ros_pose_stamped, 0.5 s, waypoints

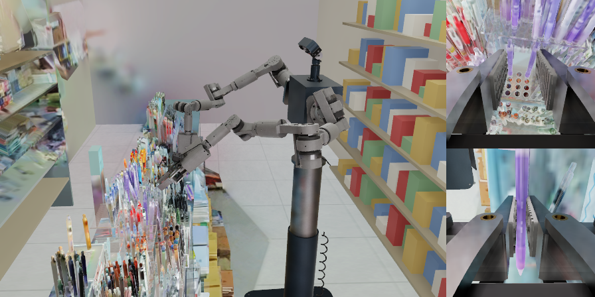R 527 -164 66, 5 0 -100, 100 -3 5, 8. L 622 487 299, 75 0 -66, 7 -99 8, 26. Camera 556 1836 912, -10 -93 -34, -99 10 0
right_pose: {position: {x: 0.5270, y: -0.1644, z: 0.0655}, orientation: {x: 0.717, y: 0.697, z: 0.016, w: 0.016}}
right_gripper: {position: 0.0080}
left_pose: {position: {x: 0.6223, y: 0.4867, z: 0.2988}, orientation: {x: 0.910, y: 0.050, z: 0.412, w: 0.021}}
left_gripper: {position: 0.0261}

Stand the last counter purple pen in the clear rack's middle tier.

right_pose: {position: {x: 0.4778, y: -0.0169, z: 0.1817}, orientation: {x: 0.760, y: 0.630, z: 0.103, w: 0.124}}
right_gripper: {position: 0.0000}
left_pose: {position: {x: 0.5648, y: 0.3524, z: 0.4097}, orientation: {x: 0.928, y: 0.248, z: 0.234, w: 0.152}}
left_gripper: {position: 0.0274}
